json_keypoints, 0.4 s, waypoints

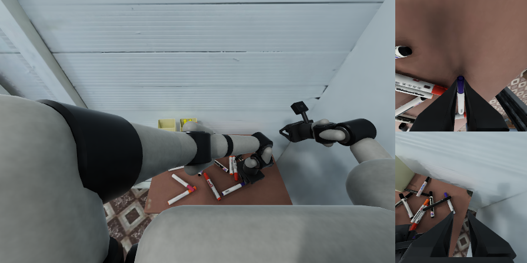R 513 -312 194, 68 24 -70, 33 -94 0, 29. L 369 -154 21, -8 -2 -100, -90 -42 8, 13. Base. Camera 63 58 654, 70 0 -72, 0 -100 0
{"right": {"points": [431.5, -340.6, 277.9, 504.5, -289.2, 194.0, 520.6, -335.3, 194.1]}, "left": {"points": [379.0, -151.6, 140.4, 354.5, -161.2, 22.2, 384.0, -147.5, 19.4]}, "base": [0.0, 0.0, 0.000]}

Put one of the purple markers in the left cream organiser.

{"right": {"points": [431.6, -340.6, 278.0, 504.4, -288.8, 194.1, 520.9, -335.7, 194.2]}, "left": {"points": [375.0, -151.2, 146.7, 356.3, -159.5, 28.1, 374.3, -151.1, 26.3]}}
